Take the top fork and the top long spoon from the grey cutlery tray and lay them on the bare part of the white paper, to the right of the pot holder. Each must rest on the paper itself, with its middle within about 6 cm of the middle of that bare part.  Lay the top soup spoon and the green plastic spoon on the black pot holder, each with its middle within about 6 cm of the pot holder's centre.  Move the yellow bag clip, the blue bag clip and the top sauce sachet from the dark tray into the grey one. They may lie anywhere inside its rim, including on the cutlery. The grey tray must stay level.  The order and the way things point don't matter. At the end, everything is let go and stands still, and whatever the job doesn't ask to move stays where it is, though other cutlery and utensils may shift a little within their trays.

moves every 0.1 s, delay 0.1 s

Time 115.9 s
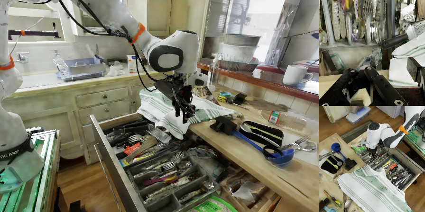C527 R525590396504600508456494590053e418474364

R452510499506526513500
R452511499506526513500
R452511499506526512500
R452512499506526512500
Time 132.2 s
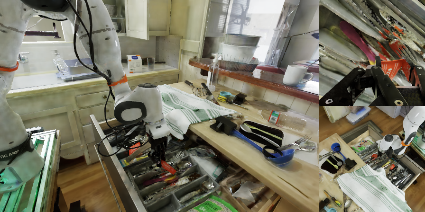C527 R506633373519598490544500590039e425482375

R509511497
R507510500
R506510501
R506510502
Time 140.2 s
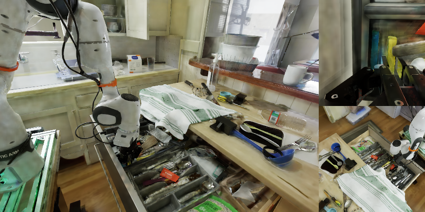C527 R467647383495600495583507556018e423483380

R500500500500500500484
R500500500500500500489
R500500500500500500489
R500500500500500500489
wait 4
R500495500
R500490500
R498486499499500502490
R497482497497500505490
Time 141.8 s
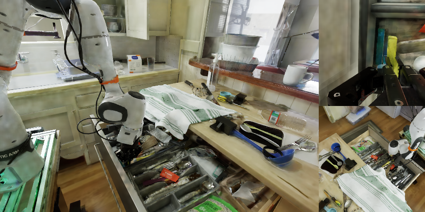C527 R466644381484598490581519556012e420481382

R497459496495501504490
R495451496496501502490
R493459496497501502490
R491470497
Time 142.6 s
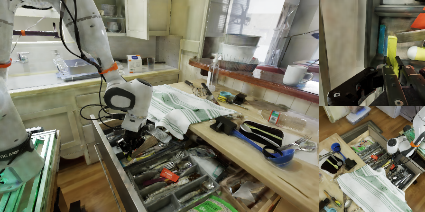C527 R467632382480597487579524556012e412475379

R492492497
R495493498
R498495500
R499498500
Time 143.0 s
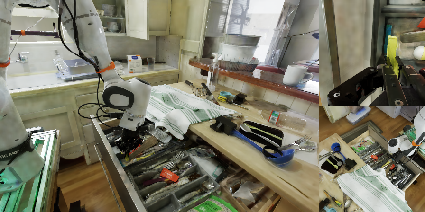C527 R465630381479597485580526555012e411474378

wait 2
R501502499
R502502500
R502502500
R502502500
R502502500
R502502500
R502502500
R510499499500500499490
R519497499
R533493499501500497490
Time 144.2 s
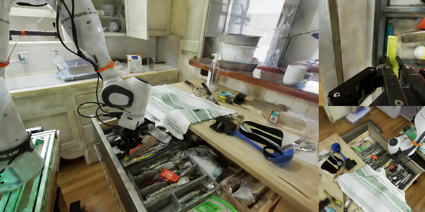C527 R465629381479597485580526554012e410473377

R543491498502500496490
R542492496502500497490
R545494496503499497490
R547497496503498497490
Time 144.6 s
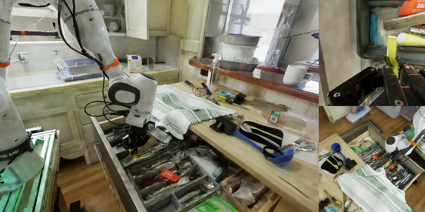C527 R476626381484598487582521554012e412474377

R548500498504498497490
R549505500505499496490
R550509503506499496490
R550512504506499496490
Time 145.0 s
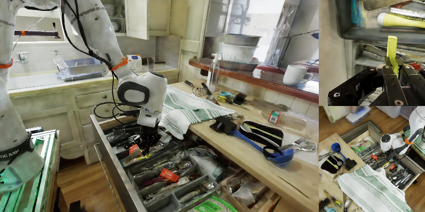C527 R489624379489599489582515555012e415476377

R552514504506499495490
R554516504506499494490
R554517505506499494490
R552521505507499494490
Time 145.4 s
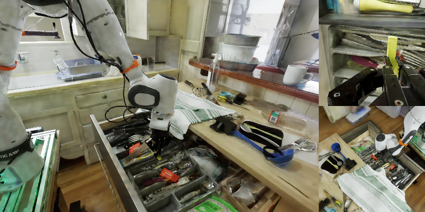C527 R503626378494600493583509555012e422481377

R547524505507499494490
R540524504506499494490
R532525504504499496490
R525524505504499497490
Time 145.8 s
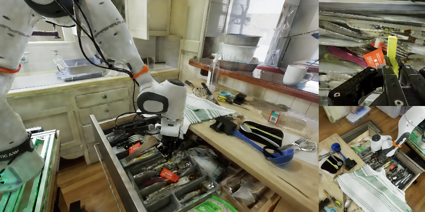C527 R514630378498600496583503556012e429487377

R521522506503499498490
R519519505503500498490
R516517505503500498490
R514516505503500498490
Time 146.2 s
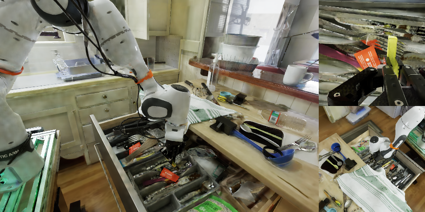C527 R518635378499600496583503556012e433491378

R512515505503499498490
R511515504503499498490
R511515504504499499490
R510512504504500499490
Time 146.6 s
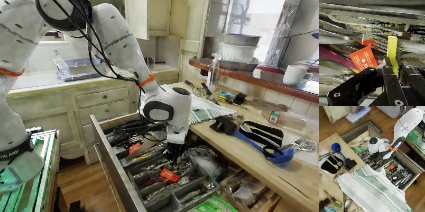C527 R519638378499600496583503556012e435494379

R509509504504500498490
R508507504503500498490
R507505505503499498490
R506505505503499499514
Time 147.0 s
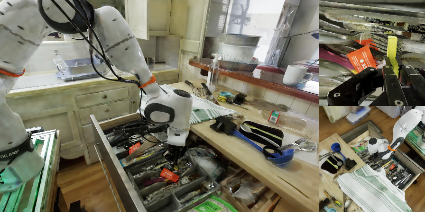C527 R520639378499600497583503556012e436495378

R506505505503499499508
R505505503503500499508
R504504501
R502503500
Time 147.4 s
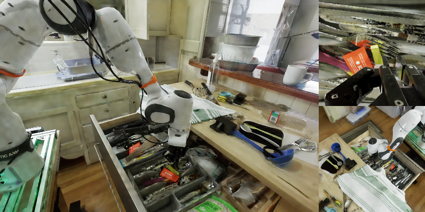C527 R521640379500600499583501556019e436496378

hold
hold
R500499501
hold
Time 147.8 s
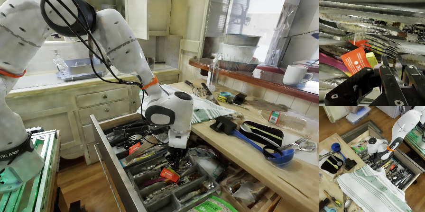C527 R522641379500600500583500556019e437497378

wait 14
R497489500499500501500
R494480501
R483463502497500503500
R470449503496500506500
R455454502495500507500
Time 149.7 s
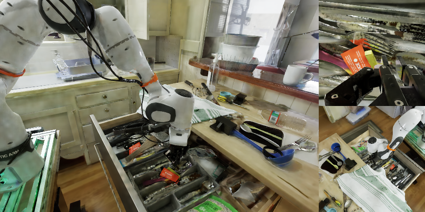C527 R522637379500600499583500556019e435494378

R444465501494501508500
R438478498494501508500
R450489496494501506500
R452494495494500505500
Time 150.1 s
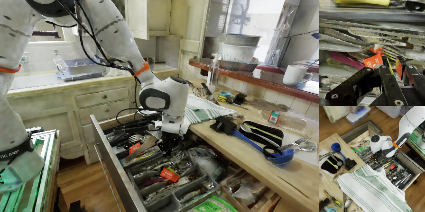C527 R510628381493600496583508556019e427486379

R451496494494500505500
R446496495494500506500
R457494495495500504500
R456493496495500504500
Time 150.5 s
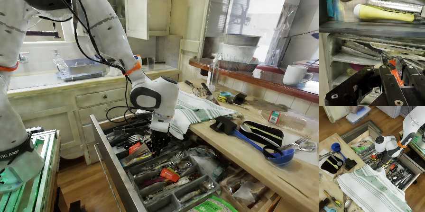C527 R497629381488599493582514555019e422482380

R454493496495501504500
R449493496494501505500
R459493496495500504500
R457494497495500504500
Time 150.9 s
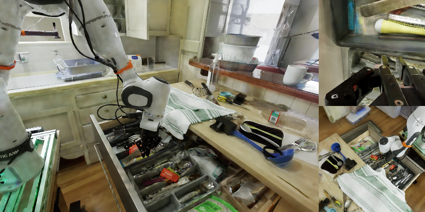C527 R486629381483598490582520554019e418479380

R455494496495500504500
R451495495494500505500
R460495496495500504500
R467500496496500503500
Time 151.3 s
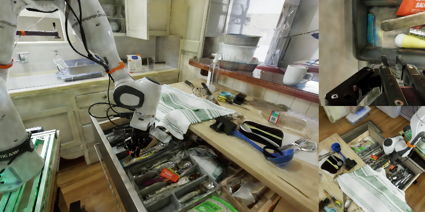C527 R474630382479597487581525554019e415476380

R474504495497500502500
R478507494497500502500
R481509496497500501500
R487508498
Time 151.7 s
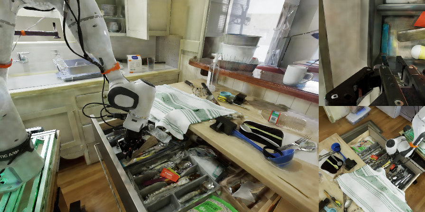C527 R467632381475596485580529553019e413476380

R491509499
R495510499
R497512499
R498513499
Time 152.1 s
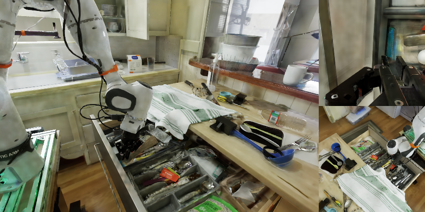C527 R464634381475595484579530553019e413476380

R498514499
R498513500
R499510500
R500507500
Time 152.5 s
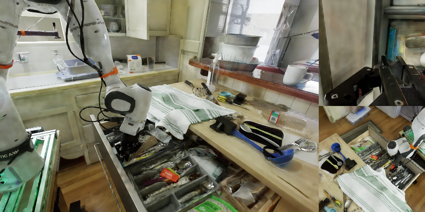C527 R463636380475595483579530554019e415477382

R500504500
R501503501
R500502501
hold
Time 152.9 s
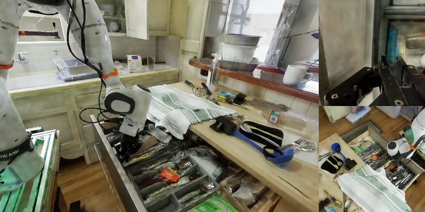C527 R463637380475595483579530553019e415478382

hold
hold
hold
hold
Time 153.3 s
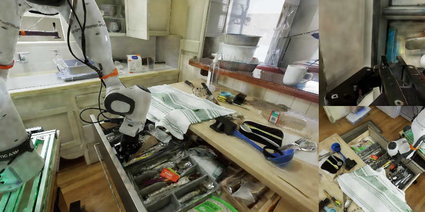C527 R463638381476595483580530553019e416478383

hold
R499506499
R499512499
R498517498499501501500
R498518498
R499517498
R500513499
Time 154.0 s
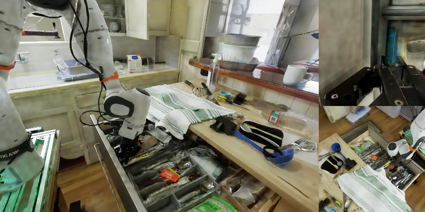C527 R462641380475595483580530552019e418480384

R500511499
R500509499
R500508499
R500507498
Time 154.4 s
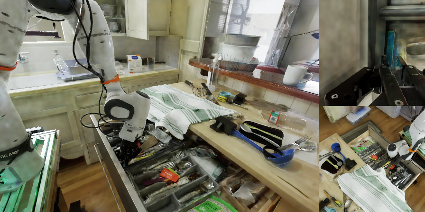C527 R462644380475595482581530551019e420482385

R500507498
R500508498
R499508498
R499507499
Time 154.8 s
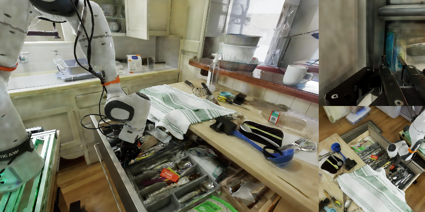C527 R462646380476595482581530551019e421483386

R499505499
R499503499
R499502498
R499502498
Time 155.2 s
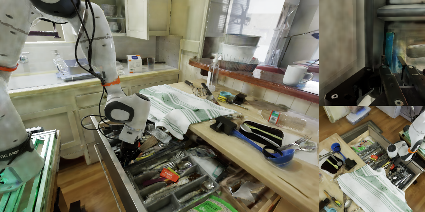C527 R462647380476595482581530551019e421484386

R499502498
R499502498
R499502498
R499502498
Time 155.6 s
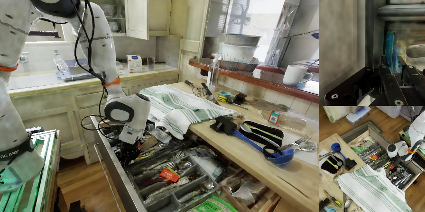C527 R462647380475595483580530551019e421484386

R499502498
R499502499
R499502499
R499502499
R499502498
R498502498
R498503498
R498504498
R498504498
R498504498
R498504498
R498504498
R498504498499500501481
R498504498499500501481
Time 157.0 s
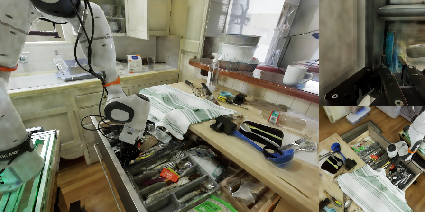C527 R462647380475595483580530552018e421484386

R499504498499500501484
R500500499500500501490
R500500499500500501490
R500500499500500501490
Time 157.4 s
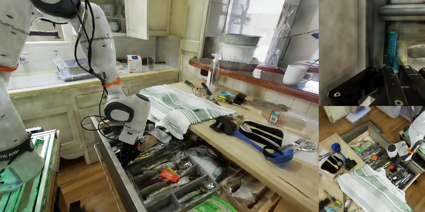C527 R462647380475595483580530551011e421484386

hold
hold
hold
hold
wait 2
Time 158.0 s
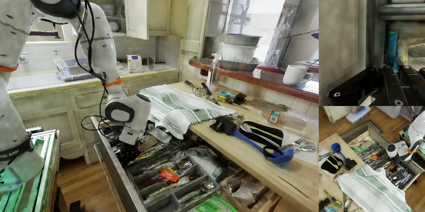C527 R462647380474595483580531551011e422484386

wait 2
R500495501
R501491501
R502485502
R503480502
R505467503
R505454504
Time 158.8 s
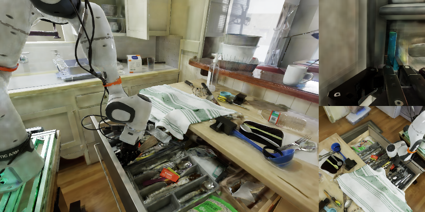C527 R462646379473595483580532551011e421484385

R516445505500499497490
R526441505501499495490
R536448504502500494490
R541457502502500494490
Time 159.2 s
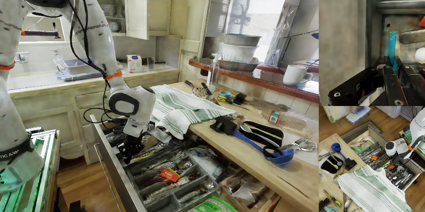C527 R468636380475595484580530552011e417479382

R544466500502500494490
R532476499501499496490
R534482497501499496490
R538485497502498495490
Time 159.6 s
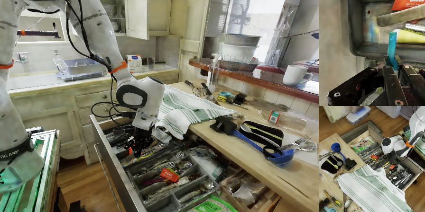C527 R479628381479597487582524552011e416477379

R546487498502498494490
R536490499501499495490
R538495501502499495490
R541499504503499495490
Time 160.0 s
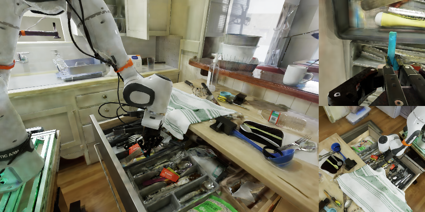C527 R490626379484598489582519553011e418478378

R548501505505500494490
R539501504504500494490
R542502503504500493490
R546503504504499492490
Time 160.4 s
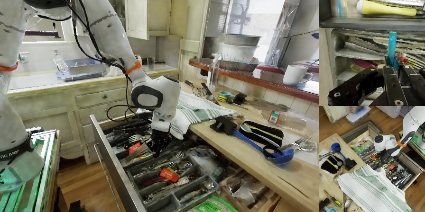C527 R500627379488599492583515554011e423482378

R552503506504499492490
R542501505503500493490
R544504505504500493490
R543507505504500492490
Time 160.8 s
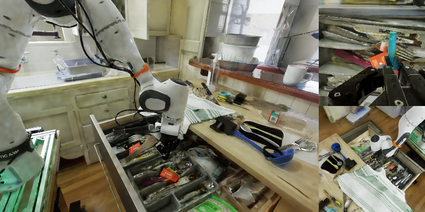C527 R511629378493600495583509555011e429487378

R543507505504500492490
R538510504503500493490
R532511504502500495490
R526510505501499496490
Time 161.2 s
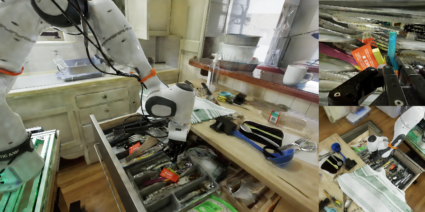C527 R520633378497600498584503555011e434492377

R523507505501499496490
R520504506501500496490
R517502505501500496490
R516501505501500496490
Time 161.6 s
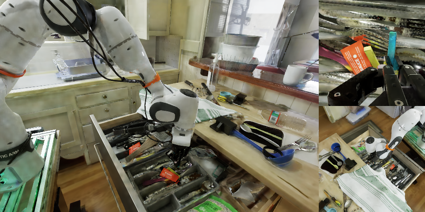C527 R524638378497600499584503555011e437497377

R515500505500500496490
R514501505500500496490
R513501505500500497490
R512501505500500497490
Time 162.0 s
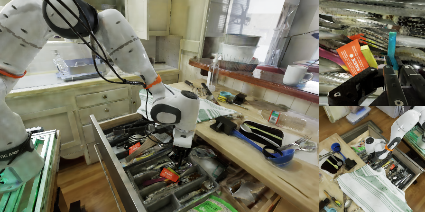C527 R525639378498600499583502555010e438498377

R512501505500500497490
R511501505500500497491
R511501505500500497491
R510501505500500497514
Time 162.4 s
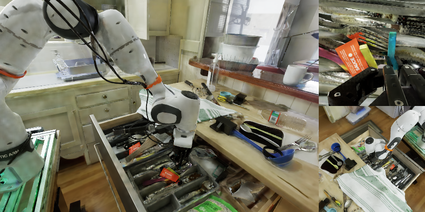C527 R526640378498600499583502555010e438499378

R509501505500500497509
R508500505500500497509
R506498503
R503494501
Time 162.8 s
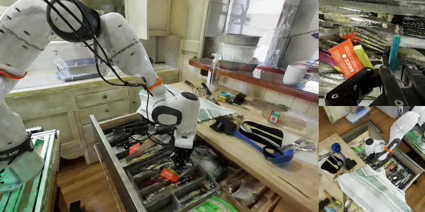C527 R527642379500600499583501556019e439500378

R501492500
R500492499
R498493499
R497494499
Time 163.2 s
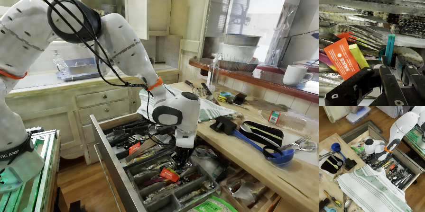C527 R529641379501600499583500556019e440501378

R496495499
R495496499
R494498498
R494499498
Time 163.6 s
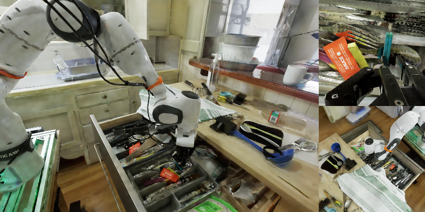C527 R529640379502600499583499555019e439500378

R495500499
R497500500
hold
hold
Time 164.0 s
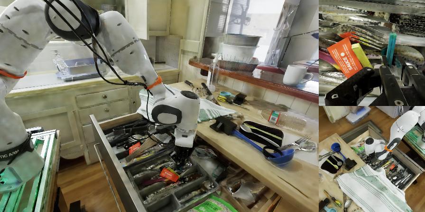C527 R528640379501600499584500555019e439499378

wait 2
R499491500
R498482498
R494463496
R490448494
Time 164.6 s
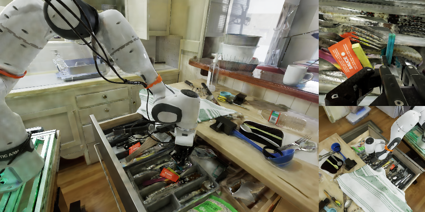C527 R528638379501600499584500555019e437497378

R483436492500500501540
R476430491500500501540
R469428490499500500539
R465429490499499500530
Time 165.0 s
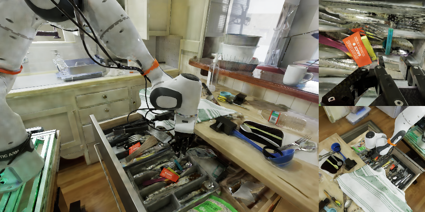C527 R525620378501600500584499555035e430487375

R463431491499499500521
R463433491499499500512
R468441492
R472449492
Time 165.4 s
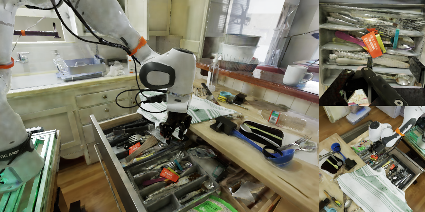C527 R517600375500600500584500555061e416474370

R481468494
R489484496
R496495497
R500501497
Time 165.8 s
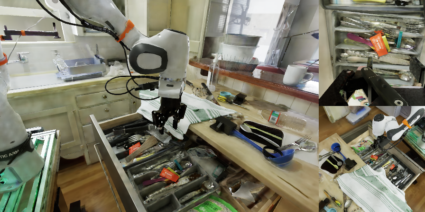C527 R510589374500600501583499555061e406468365

R503501498
R505500498
R506500498
R506500499
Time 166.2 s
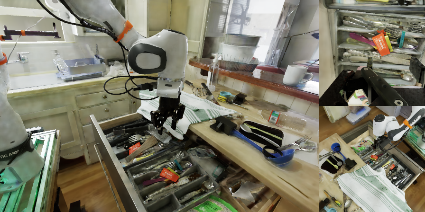C527 R509590374500600499583501555061e406468364

R506500499
R505500500
R505500500
R504500500
